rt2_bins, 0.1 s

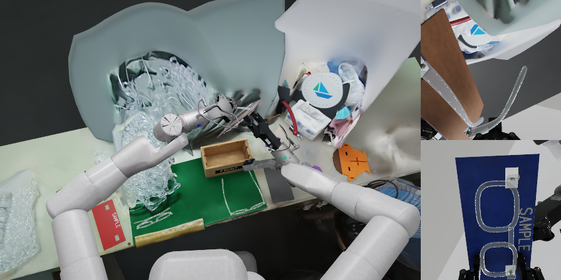R 554 -167 305, 67 62 41, -72 43 54, 46. L 585 -127 338, 46 -84 -30, 87 34 36, 0. Camera 73 -12 1133, 44 -2 -90, -6 -100 -1

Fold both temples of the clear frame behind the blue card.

0 128 128 128 128 128 128 253 127 129 126 128 128 128 255
